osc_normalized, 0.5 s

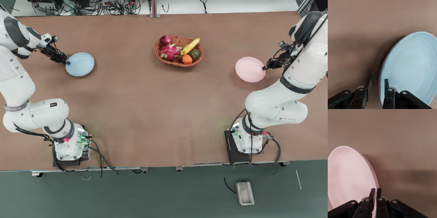R 391 -721 82, 4 52 -86, -1 -86 -52, 4. L 520 637 21, -11 -47 -88, -12 -87 48, 23. Camera -301 -8 1137, 37 -2 -93, -4 -100 1

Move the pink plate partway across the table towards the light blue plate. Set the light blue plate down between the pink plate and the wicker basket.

[0.002, -0.001, 0.001, 0.000, 0.000, 0.000, 1.00, -0.002, -0.003, -0.001, -0.003, 0.005, 0.006, 0.99]
